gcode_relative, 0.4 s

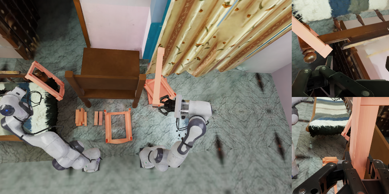R 297 -222 920, 21 89 -41, 97 -12 22, 27. L 482 749 710, 64 38 -67, -18 92 35, 88. Camera -3 -4 1913, 33 -15 -93, -5 -99 14

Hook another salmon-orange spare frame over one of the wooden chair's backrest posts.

T1 G91 G1 X13.2 Y103.7 Z47.6 A8.2 B0.0 C3.6 S0.5
T2 G91 G1 X0.0 Y0.0 Z0.0 A0.0 B0.0 C0.0 S88.4
